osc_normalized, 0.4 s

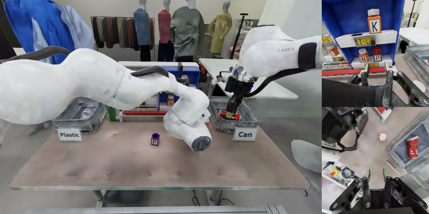R 448 -322 194, 0 0 -100, 72 -70 0, 47. L 590 -132 134, 98 2 -21, 2 -100 0, 55. Camera -58 15 561, 83 -3 -55, -2 -100 2

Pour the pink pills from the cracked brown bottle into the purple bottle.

[0.000, 0.000, 0.000, 0.000, 0.000, 0.000, -0.07, 0.034, -0.017, -0.017, 0.000, 0.000, 0.000, -0.25]
